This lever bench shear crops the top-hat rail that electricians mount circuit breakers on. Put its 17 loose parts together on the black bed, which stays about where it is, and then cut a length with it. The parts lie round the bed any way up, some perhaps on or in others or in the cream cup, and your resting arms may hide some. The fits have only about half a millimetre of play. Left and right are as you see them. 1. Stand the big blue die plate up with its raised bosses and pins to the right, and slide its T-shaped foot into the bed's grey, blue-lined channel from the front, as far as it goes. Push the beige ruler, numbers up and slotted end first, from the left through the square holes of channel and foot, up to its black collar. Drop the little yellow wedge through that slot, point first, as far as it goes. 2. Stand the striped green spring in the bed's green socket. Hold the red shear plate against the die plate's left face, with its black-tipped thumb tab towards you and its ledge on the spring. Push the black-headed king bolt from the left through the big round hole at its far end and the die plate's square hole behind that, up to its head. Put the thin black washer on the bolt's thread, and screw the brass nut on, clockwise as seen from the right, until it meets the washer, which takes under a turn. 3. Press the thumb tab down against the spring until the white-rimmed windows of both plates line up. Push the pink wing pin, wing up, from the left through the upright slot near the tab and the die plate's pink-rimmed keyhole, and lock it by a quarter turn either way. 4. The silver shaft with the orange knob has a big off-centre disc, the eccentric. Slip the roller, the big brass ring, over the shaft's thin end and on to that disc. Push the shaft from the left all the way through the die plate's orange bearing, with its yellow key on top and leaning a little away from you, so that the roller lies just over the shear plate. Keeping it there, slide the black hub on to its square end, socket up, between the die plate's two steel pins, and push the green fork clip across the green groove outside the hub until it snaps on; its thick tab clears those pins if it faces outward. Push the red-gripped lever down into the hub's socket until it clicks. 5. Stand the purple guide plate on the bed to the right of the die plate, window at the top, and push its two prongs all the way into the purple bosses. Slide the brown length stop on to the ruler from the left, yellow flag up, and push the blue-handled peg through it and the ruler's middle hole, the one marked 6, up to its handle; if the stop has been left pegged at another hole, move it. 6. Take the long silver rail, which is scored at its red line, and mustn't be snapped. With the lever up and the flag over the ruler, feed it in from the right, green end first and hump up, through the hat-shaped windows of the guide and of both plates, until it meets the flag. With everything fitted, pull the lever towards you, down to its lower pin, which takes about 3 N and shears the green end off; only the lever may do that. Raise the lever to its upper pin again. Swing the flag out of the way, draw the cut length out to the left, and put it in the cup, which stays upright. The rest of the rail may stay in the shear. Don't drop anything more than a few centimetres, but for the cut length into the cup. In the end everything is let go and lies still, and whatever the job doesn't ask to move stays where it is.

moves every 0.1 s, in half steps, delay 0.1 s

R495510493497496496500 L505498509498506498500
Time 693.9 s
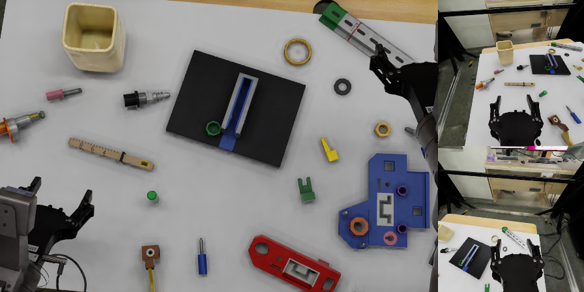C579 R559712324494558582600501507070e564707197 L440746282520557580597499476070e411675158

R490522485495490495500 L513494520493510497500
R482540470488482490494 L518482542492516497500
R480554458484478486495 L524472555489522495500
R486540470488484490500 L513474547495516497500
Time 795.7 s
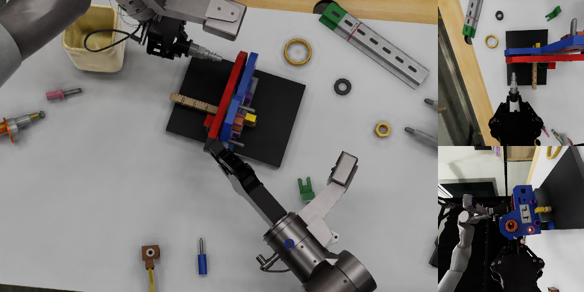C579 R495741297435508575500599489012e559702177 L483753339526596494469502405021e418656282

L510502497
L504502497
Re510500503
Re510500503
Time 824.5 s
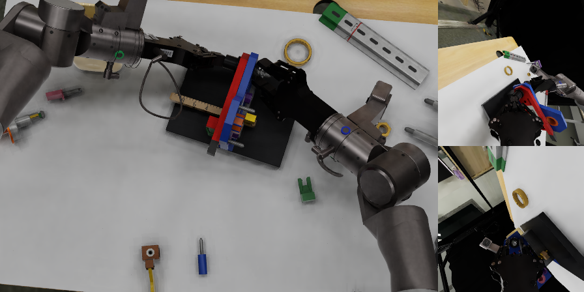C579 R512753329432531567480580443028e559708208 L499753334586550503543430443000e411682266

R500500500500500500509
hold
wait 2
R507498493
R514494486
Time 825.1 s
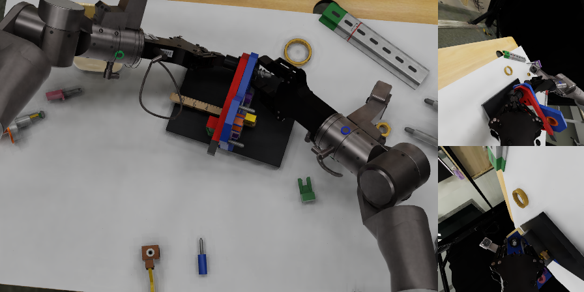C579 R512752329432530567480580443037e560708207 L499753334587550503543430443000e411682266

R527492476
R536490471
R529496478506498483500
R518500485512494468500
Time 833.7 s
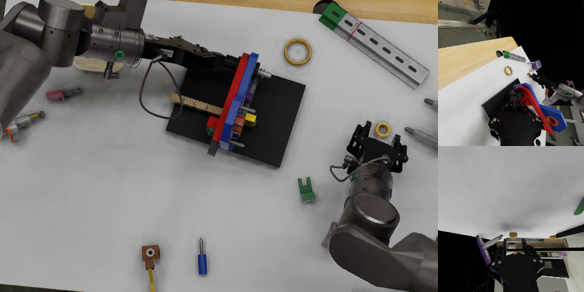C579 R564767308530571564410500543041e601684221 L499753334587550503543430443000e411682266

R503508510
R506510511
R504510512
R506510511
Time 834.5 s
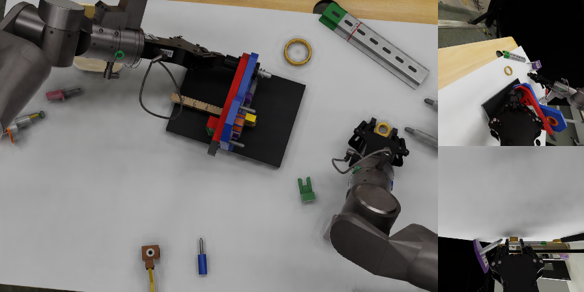C579 R565770310530571564410500543023e600685223 L499753334587550503543430443000e411682266

R500498502500500500478
R502498502500500500478
R502498502500500500478
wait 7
R500490500
R500478500
R502464500503500504490
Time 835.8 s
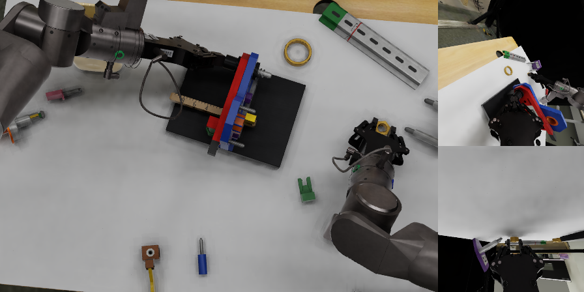C579 R564768310530571563410500543023e601684222 L499753334587550503543430443000e411682266

R500458502503500510490
R497462505509500521490
R491466507515498532490
R490476501515500534490
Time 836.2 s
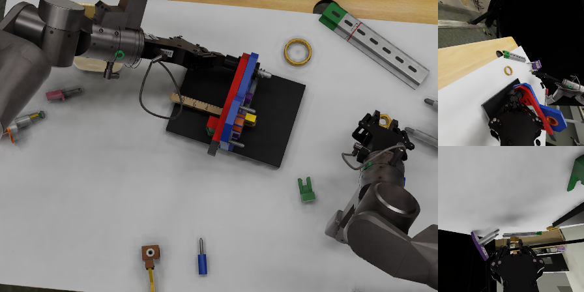C579 R562760312517571569410482541023e606680219 L499753334587550503543430443000e411682266

R488480502513500535490
R480484505513498535490
R479484509515498534490
R471490510513500535490
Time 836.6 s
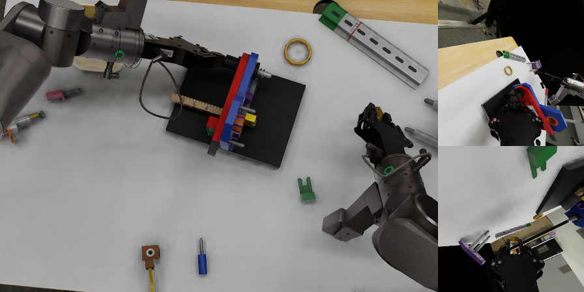C579 R557755314497565576418455536023e610676214 L499753334587550503543430443000e411682266

R471494510513500533490
R465496513513498535490
R461498512513498535490
R462500514513500535490
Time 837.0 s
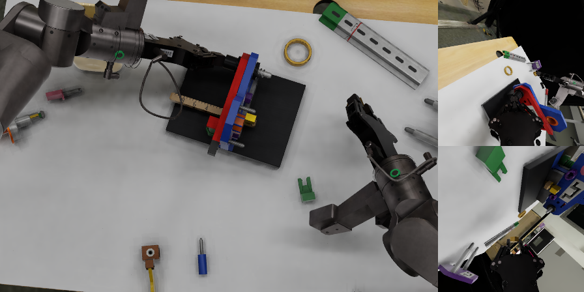C579 R549753317481553582433432528023e609678211 L499753334587550503543430443000e411682266

R458502514513500535490
R456504516513500535490
R456504516513500536490
R456506516513498536490
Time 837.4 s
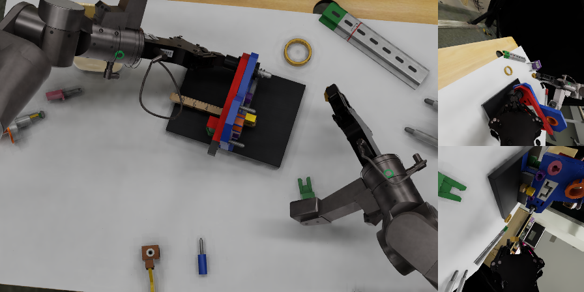C579 R539752321467537587453414519023e604684211 L499753334587550503543430443000e411682266

R456508514513498535490
R456508514513500535490
R458508514511500535490
R475508508505500520490
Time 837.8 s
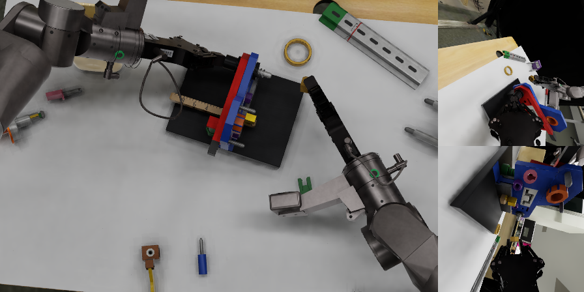C579 R530752324458518589478403509023e596692212 L499753334587550503543430443000e411682266

R481506507507500517490
R477500509510500525490
R475506510507500523490
R481504509506500513490
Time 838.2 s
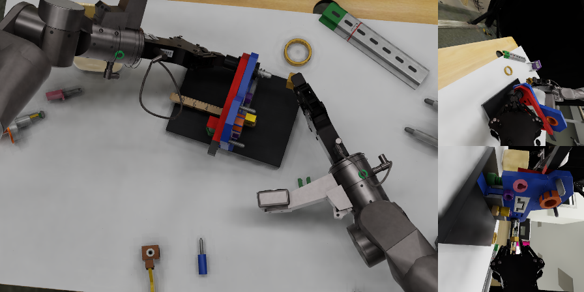C579 R525752326456506589492400503023e589696214 L499753334587550503543430443000e411682266

R485504508503500508490
R485502506501500506490
R485500506503500508490
R485500506503500508490
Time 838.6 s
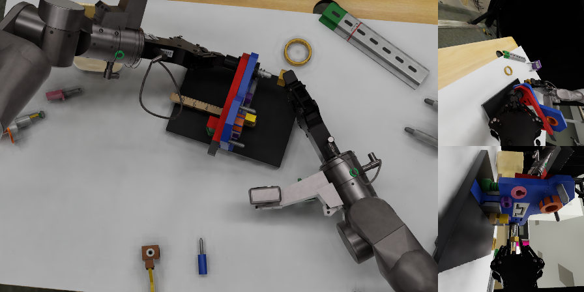C579 R522752327455502589498400501023e584699215 L499753334587550503543430443000e411682266

R487502506501500506490
R492500503
hold
hold
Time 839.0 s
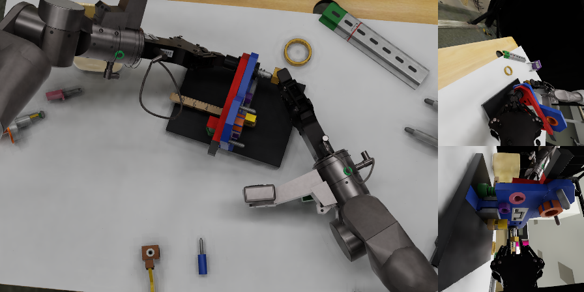C579 R521753327455500589500400500023e582700216 L499753334587550503543430443000e411682266

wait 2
R496500501500502500490
R494502499500504500490
R493502497
R492504497
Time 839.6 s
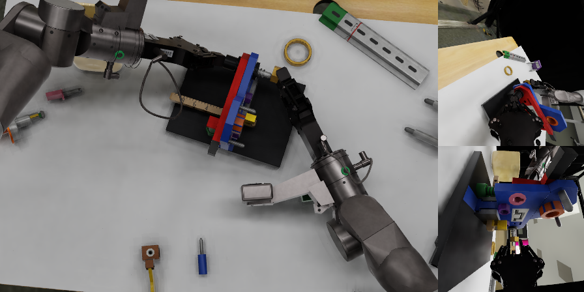C579 R520752327457500590500400500023e581700216 L499753334587550503543430443000e411682266

R492502501
R490502501
R488502502
R486502504
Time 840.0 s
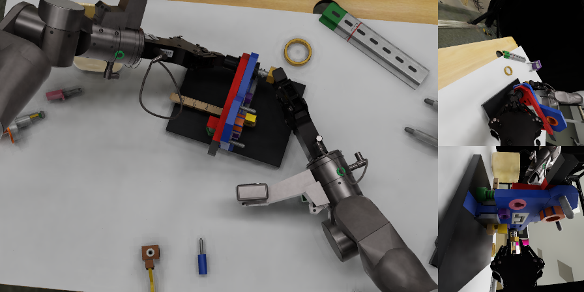C579 R519753328457500590501400500023e580701216 L499753334587550503543430443000e411682266

R484500504
R484498504
R486498504
R486498504
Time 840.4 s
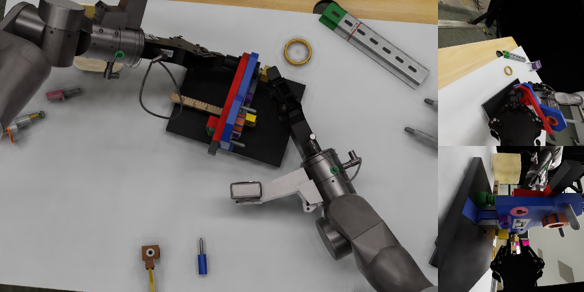C579 R516753328457500590501400501023e579701217 L499753334587550503543430443000e411682266

R500500500
R500500500
hold
hold
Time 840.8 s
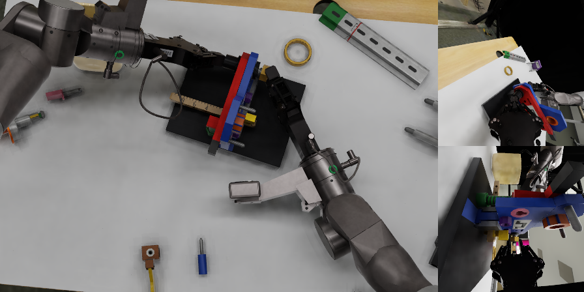C579 R516753328457500590501400500023e579701217 L499753334587550503543430443000e411682266

hold
R498500500484500504505
R498500500469500510500
R498500498465500513500
R498500498465500511500
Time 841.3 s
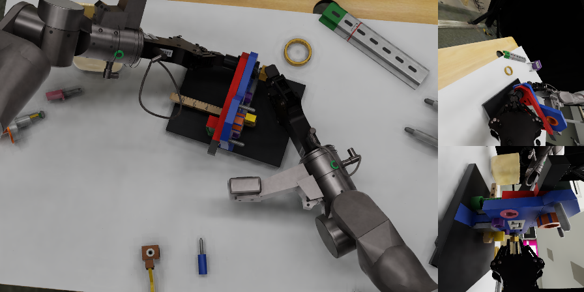C579 R516753329457513589507402518023e583700215 L499753334586550503543430443000e411682266

R500500498465500511500
R498498498465500511500
R498500498465500511500
R498498498467500513500
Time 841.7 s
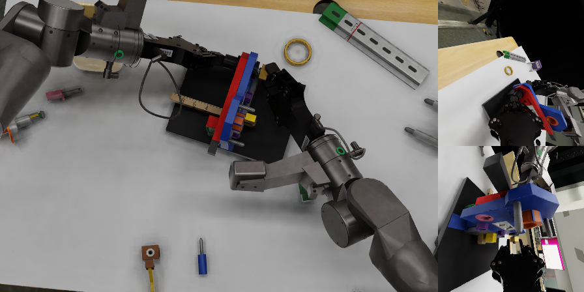C579 R516754328455532583515411542023e587697214 L499753334586550503543430443000e411682266

R498498498467498513500
R498498498465498511500
R500498498465500511500
R498498498465500511500
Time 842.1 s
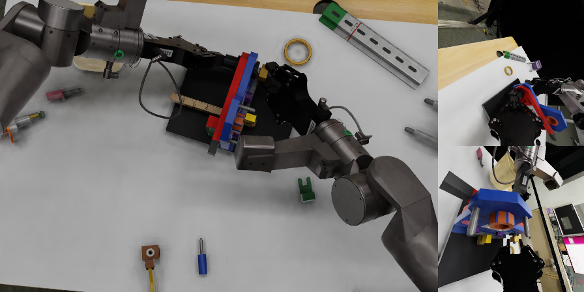C579 R515754328451548573522426564023e590696216 L499753334586550503543430443000e411682266

R498498498467500511500
R498498500467500511500
R498500500465500513500
R496498501465498513500
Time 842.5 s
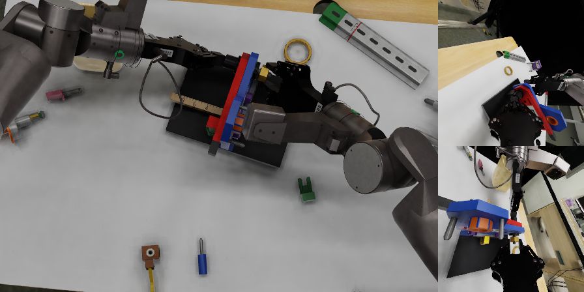C579 R515754327447561559528447580023e590694220 L499753334587550503543430443000e411682266

R496498501465498513500
R496498501467500513500
R498498500467500511500
R496498501465500511500
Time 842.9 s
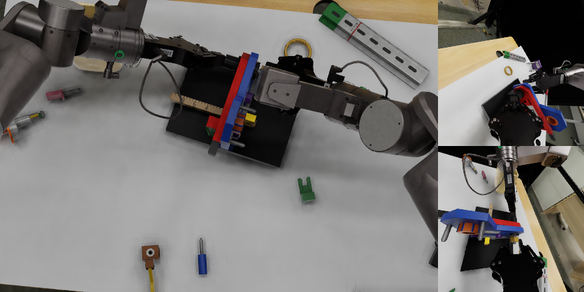C579 R515754327441569542531472591023e588693227 L499753334587550503543430443000e411682266

R496498501465500513500
R496498501465500513500
R496498501465500511500
R496498501465500511500
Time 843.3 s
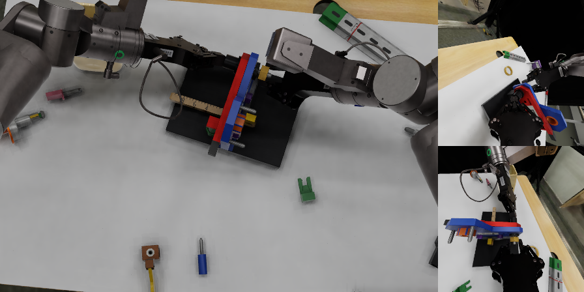C579 R515754326435572524532498595023e584691236 L499753334587550503543430443000e411682266

R496498501465500513500
R496498503465500513500
R496498501464500513500
R496498501463500511500
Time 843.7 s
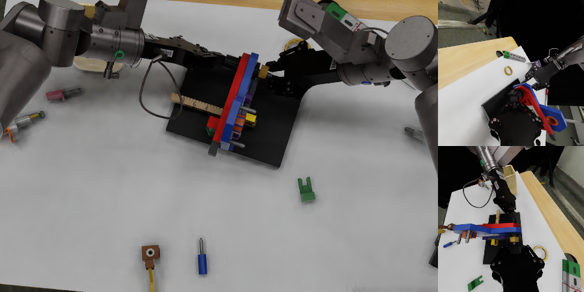C579 R515754326428569505531526591023e579688245 L499753334587550503543430443000e411682266

R496498503479500507500e483474539
R496498503e500486514
hold
hold
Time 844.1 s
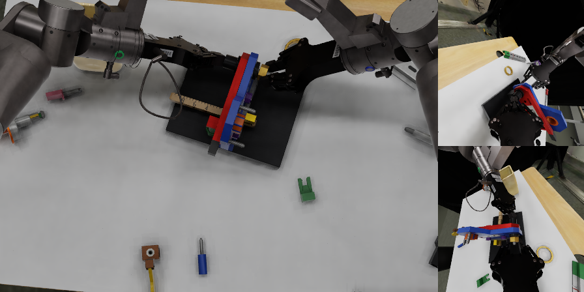C579 R515754326426567499530535589023e575684251 L499753334586550503543430443000e411682266

hold
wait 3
R498500498500500500514
R498500498500500500514
R500502498500500500510
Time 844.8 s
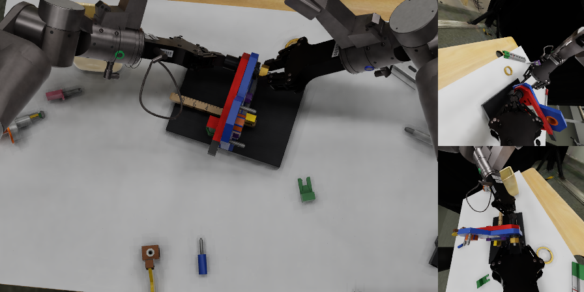C579 R514753327426567499530535589034e575684251 L499753334587550503543430443000e411682266

R502504498
R502504498
R502504498
R502502498
R504504499513500494500
R504504501529500490500
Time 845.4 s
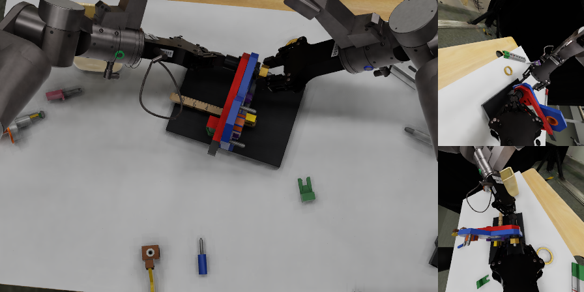C579 R514753328427568502531530590035e577685249 L499753334587550503543430443000e411682266

R505506493533500487500
R505506491533500487500
R503506492533500487500
R505506491533498487500
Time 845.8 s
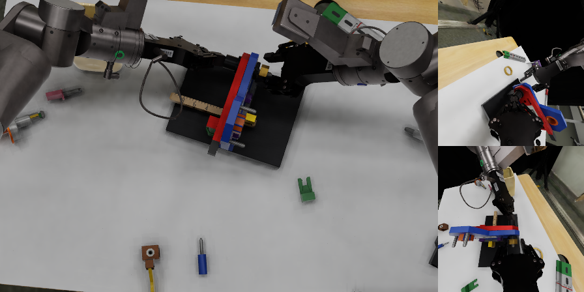C579 R514753328433571521533503594035e584689240 L499753334587550503543430443000e411682266

R503506490533498487500
R503506492533500487500
R503506492533500487500
R505506491533500487500
